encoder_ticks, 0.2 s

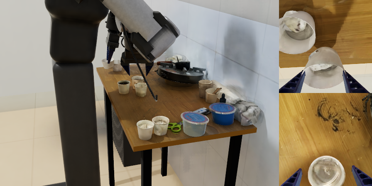R joints -51 -21 73 -115 -31 76 -63, 227 110 67, 18 46 -87, 94 -34 1, 73. L joints -34 94 -67 -129 73 62 44, 140 343 68, -18 1 -98, -9 -100 0, 57. Camera -120 -1130 512, 25 89 -39, 96 -28 0
1472,1804,2873,737,1695,2909,1327,73,1660,3113,1287,577,2874,2753,2547,57

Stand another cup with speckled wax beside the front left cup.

1489,1808,2892,777,1712,2869,1315,72,1673,3073,1272,615,2839,2743,2544,50
